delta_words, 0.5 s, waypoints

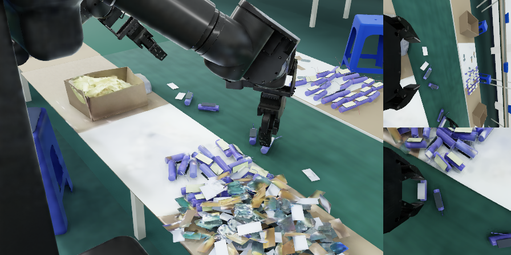R 210 628 1006, 0 100 0, 43 0 91, 62. L -97 504 1317, 64 73 24, 35 0 -94, 105. Camera 655, 0 51 86, 100 0 0

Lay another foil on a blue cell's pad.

R right 15 up 9 near 21 tipaway 2 cw 15 tipleft 2 close 1 L right 0 open 1
